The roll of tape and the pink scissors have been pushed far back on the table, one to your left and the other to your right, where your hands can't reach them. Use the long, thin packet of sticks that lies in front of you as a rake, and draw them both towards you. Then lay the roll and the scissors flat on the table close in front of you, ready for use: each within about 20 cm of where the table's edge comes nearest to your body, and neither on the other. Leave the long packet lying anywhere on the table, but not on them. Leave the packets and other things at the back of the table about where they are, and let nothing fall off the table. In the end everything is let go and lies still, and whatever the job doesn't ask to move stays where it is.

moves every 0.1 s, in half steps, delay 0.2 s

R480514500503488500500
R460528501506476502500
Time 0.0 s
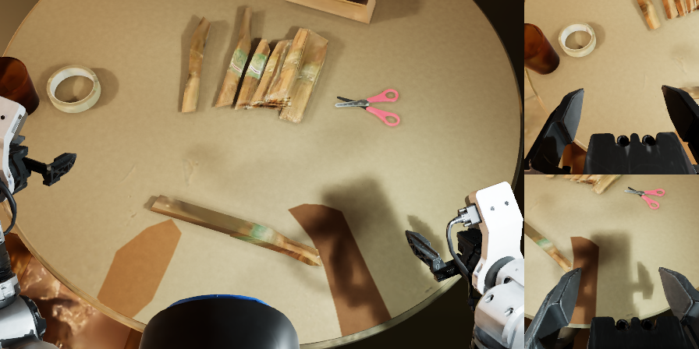C564 R568672315468561573593506536084e572668253 L429677345529562573594496466084e430663275

R442540502509464501500
R433542503510458500500
R429544503512454501500e485514477
R427544502512454501500e491508479
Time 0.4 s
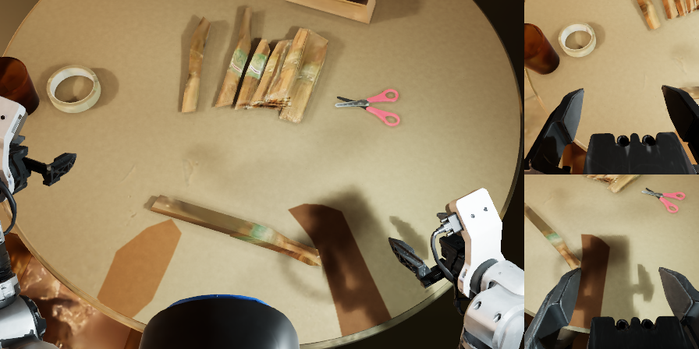C564 R561677315457558569587507549084e569672252 L429677345529562573594496466084e430663275

R423542501511454505495
R423540504513454507495
R424544502510454507495
R427542502510456507500
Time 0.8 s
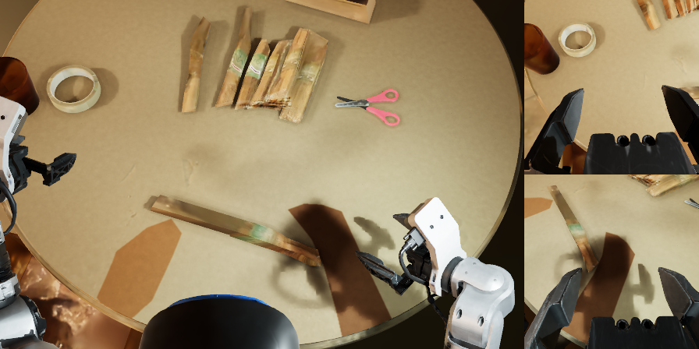C564 R549686315439554558571504570082e566674249 L429677345529562573594496466084e430663275

R451530499506470505500e503498507
R458526499505474504500e507494507
R458520499505476506500
R457520501507476507500
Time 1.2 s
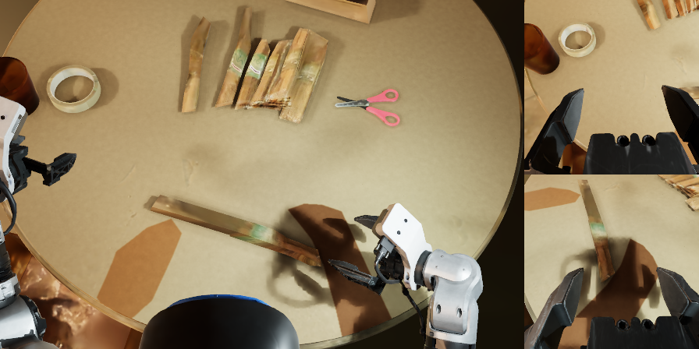C564 R539694315426550544553503585079e564676252 L429677345529562573594496466084e430663275

R466516500505480506500
R470512500505484504500
R476510500503486502500
R478508499503488502500e509492509
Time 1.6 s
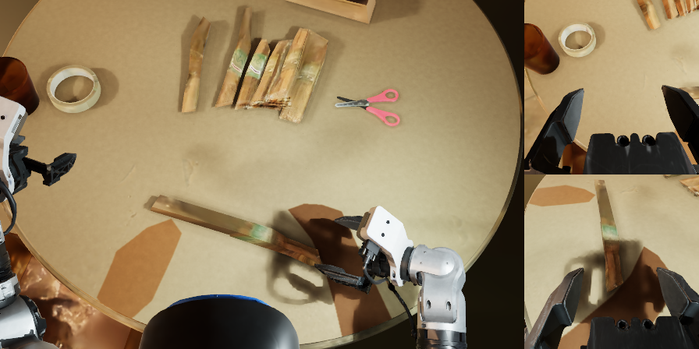C564 R533698315419547536542503591079e564676254 L429677345529562573594496466084e430663275

R483506500503490502500e511490508
R480502500504490505500
R480500503504492505500
R483500503504492505500
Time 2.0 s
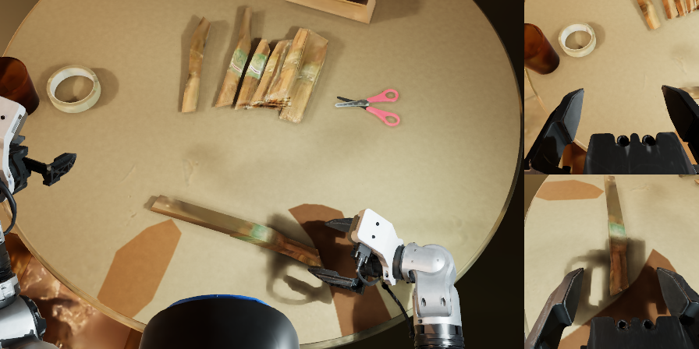C564 R530700314417547531536503593079e564676255 L429677345529562573594496466084e430663275

R486498502504494505500
R490496503
R493494503e506494505
R493492503e508494503
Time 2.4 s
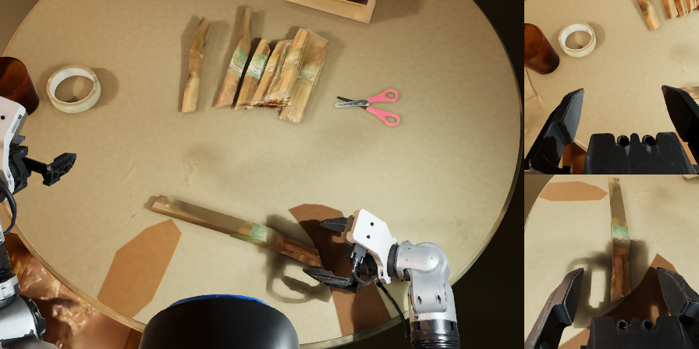C564 R529701314416545529534502594079e564676256 L429677345529562573594496466084e430663275

R495490504
R495490504
R498492503
R498494503
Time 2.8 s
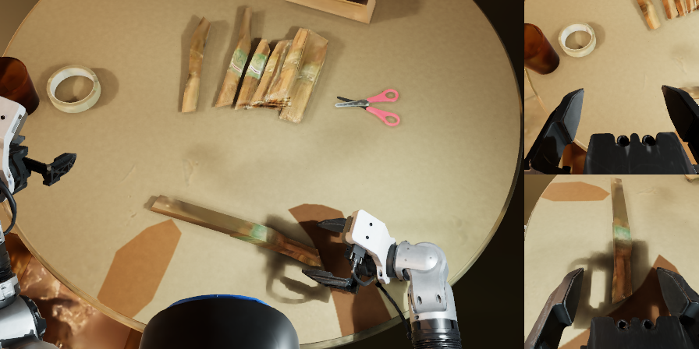C564 R528701314415545528533502594079e564675256 L429677345529562573594496466084e430663275

R499496502
hold
hold
hold
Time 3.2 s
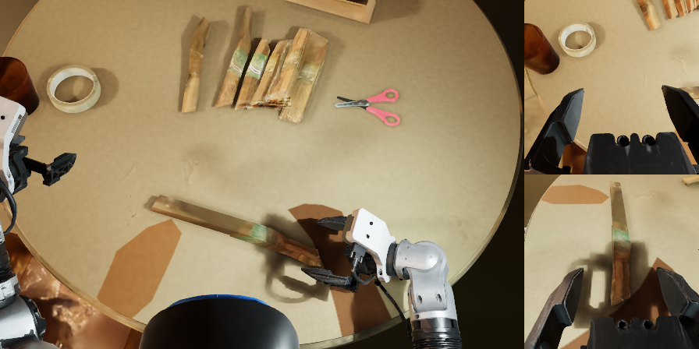C564 R528700315415544529533502594079e564675257 L429677345529562573594496466084e430663275

hold
R490528507498500499488
R481554516498500499488
R477574518497502498485
R479578512497502498490
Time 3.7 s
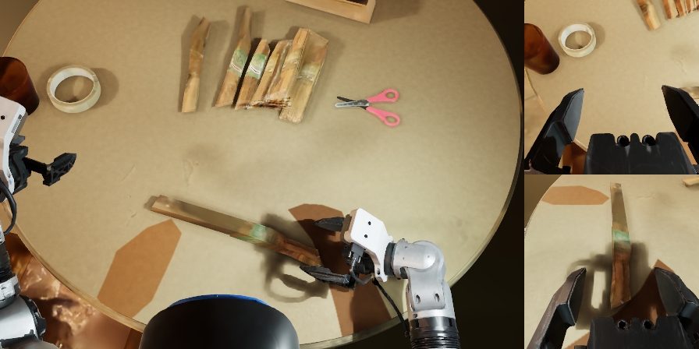C564 R526703316415543529533501594069e563676258 L429677345529562573594496466084e430663275

R484564505498500496491
R489550502498498496494
R494530498
R495516496
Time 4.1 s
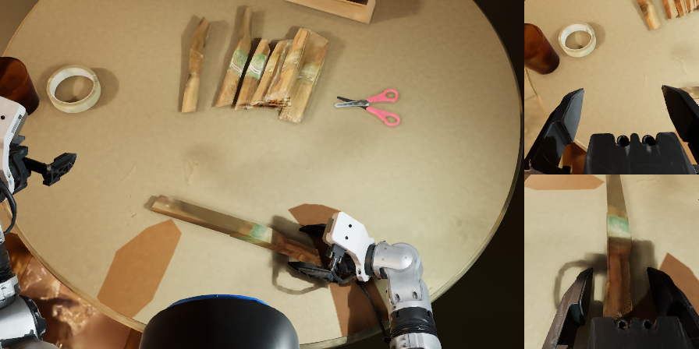C564 R523714318415544529534502594057e559678262 L429677345529562573594496466084e430663275

R495506496498500499460
R494506498498500499460
R495506496498498499460
R495506496498498499475
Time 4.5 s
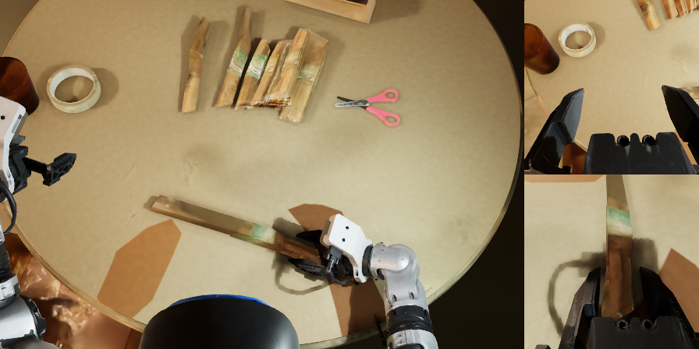C564 R523715318415545529534502594026e558678263 L429677345529562573594496466084e430663275

R497506498497498500476
R497504498497500500476
R502474497
R508444499
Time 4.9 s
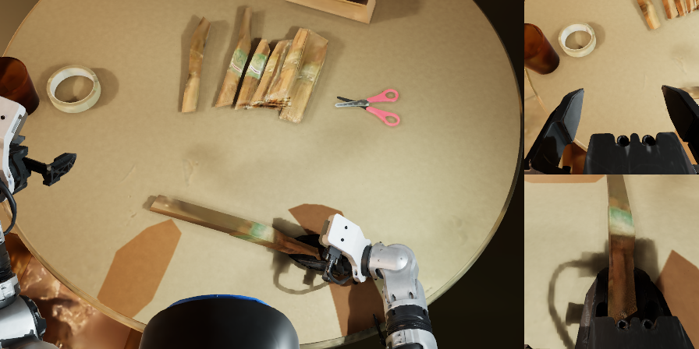C564 R522715318415544529533501594025e559678263 L429677345529562573594496466084e430663275

R535414513506504492490
R557392534515508486490
R574392544518510479490
R578394549519512474490
